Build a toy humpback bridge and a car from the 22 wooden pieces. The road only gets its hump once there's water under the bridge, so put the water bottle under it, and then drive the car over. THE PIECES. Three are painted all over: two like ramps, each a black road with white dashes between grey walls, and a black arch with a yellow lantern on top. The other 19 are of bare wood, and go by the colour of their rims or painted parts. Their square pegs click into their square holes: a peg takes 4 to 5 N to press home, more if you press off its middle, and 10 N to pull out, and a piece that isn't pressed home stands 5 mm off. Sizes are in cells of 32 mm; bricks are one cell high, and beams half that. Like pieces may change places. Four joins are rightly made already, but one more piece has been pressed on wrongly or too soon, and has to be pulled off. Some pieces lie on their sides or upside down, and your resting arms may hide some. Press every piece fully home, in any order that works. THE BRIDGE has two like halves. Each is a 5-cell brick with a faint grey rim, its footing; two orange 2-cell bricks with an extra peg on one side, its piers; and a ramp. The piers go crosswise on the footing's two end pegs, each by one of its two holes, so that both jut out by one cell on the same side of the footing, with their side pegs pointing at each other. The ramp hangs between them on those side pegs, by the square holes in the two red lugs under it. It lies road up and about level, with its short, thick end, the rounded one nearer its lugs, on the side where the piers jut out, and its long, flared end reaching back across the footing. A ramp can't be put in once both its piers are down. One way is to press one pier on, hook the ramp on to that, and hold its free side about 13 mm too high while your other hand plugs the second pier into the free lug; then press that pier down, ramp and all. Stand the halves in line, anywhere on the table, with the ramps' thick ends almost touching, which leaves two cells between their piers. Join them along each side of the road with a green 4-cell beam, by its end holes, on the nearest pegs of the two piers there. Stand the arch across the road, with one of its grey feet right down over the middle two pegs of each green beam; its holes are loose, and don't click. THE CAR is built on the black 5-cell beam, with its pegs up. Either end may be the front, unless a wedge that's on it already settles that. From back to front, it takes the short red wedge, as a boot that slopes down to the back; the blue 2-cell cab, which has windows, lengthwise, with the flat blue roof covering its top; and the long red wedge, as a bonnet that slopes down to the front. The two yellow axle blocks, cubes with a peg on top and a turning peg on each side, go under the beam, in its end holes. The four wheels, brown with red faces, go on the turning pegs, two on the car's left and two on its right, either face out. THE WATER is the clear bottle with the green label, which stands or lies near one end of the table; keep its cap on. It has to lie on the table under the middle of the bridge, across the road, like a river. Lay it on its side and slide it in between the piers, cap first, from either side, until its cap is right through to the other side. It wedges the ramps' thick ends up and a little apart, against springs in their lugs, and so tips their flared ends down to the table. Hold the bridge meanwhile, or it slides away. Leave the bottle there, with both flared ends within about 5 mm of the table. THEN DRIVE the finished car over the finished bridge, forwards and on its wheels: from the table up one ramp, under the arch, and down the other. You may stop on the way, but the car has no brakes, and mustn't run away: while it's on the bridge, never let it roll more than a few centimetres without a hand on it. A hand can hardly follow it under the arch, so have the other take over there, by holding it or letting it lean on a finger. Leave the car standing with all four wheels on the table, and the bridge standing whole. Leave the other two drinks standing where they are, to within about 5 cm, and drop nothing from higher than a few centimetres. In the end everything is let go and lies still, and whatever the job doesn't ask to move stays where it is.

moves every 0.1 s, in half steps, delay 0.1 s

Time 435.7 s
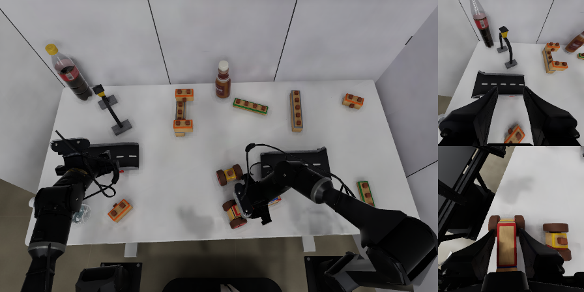C565 R518700295452586482463499593047 L421668325491569572599502511047

R519450503
R519424505505506507500
R518410508511512511500
R510408504516520519500
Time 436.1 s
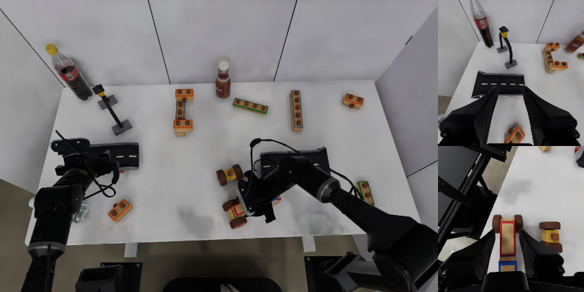C565 R520693295451585483464498593047 L421668325491569572599502511047

R503412503519526527500
R500416500521528530500
R499420498520532533500
R504430498515534531500
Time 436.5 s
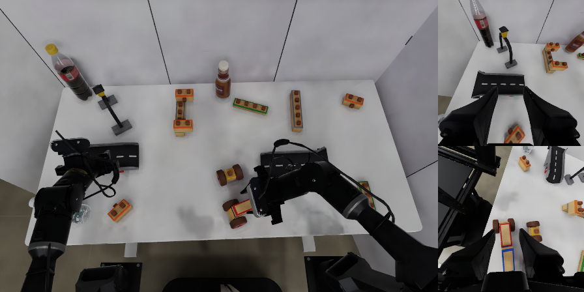C565 R521678295439580498476483595047 L421668325491569572599502511047

R506438500508534529500
R514462503495536519500
R518482508485538510500
R522498511476540503506
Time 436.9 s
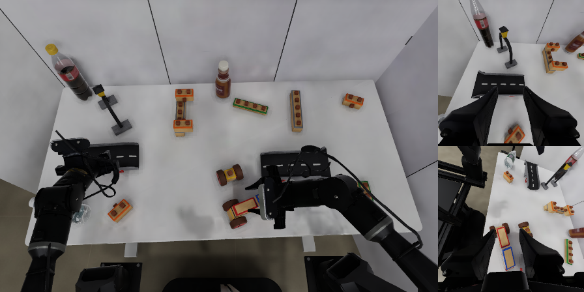C565 R522669295431572512495478598047 L421668325491569572599502511047

R525508514474542500506
R528510515473542498500
R529510514473542498500
R529510512473542498500
